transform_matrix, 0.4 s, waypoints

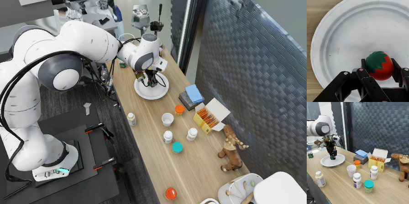R 582 242 34, 1 1 -100, -1 100 1, 43. Camera 355 -364 873, 19 48 -85, 93 -37 0
matrix: -1.000 -0.007 0.010 0.582 -0.007 1.000 0.008 0.242 -0.010 0.007 -1.000 0.034; gripper: 0.043

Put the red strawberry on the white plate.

matrix: -1.000 -0.002 0.012 0.581 -0.002 1.000 0.005 0.240 -0.012 0.005 -1.000 0.035; gripper: 0.002
